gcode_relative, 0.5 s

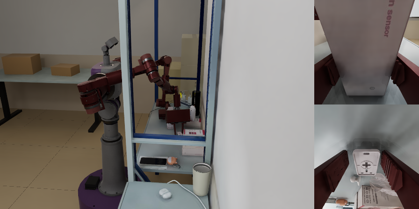R 490 -49 21, 9 -30 -95, 96 29 0, 45. L 424 86 45, 14 -99 -8, -99 -14 0, 47. Camera 516 -1775 854, -10 93 -34, 99 10 0

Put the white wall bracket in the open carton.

T1 G91 G1 X0.3 Y-0.2 Z-0.8 A-0.1 B0.0 C-0.4 S32.9
T2 G91 G1 X0.0 Y0.0 Z0.0 A0.0 B0.0 C0.0 S44.2
